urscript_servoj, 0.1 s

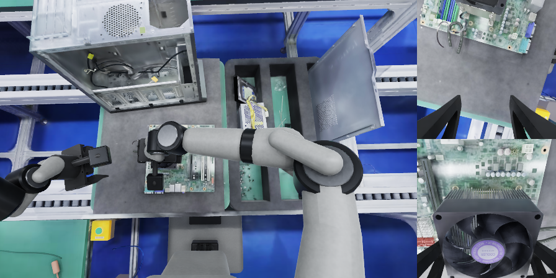R joints -79 14 -87 -99 -18 -9 -68, 370 109 96, 1 1 -100, 2 100 1, 80. L joints -110 86 -115 -116 35 17 -52, 323 265 169, 9 -33 -94, -97 -26 0, 49. Torso joints 672. Base. Camera 260 -38 770, 23 1 -97, 0 -100 -1
servoj([-1.3830, 0.2483, -1.5167, -1.7343, -0.3174, -0.1557, -1.1953]) # right
rq_move(29) # right
servoj([-1.9194, 1.5019, -2.0096, -2.0215, 0.6028, 0.3038, -0.9113]) # left
rq_move(117) # left
set_torso([0.672])
set_base([0.000, 0.000, 0.0000])

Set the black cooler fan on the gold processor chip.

servoj([-1.3789, 0.2403, -1.5202, -1.7267, -0.3272, -0.1525, -1.1888]) # right
rq_move(145) # right
rq_move(114) # left
set_base([0.000, 0.000, -0.0004])
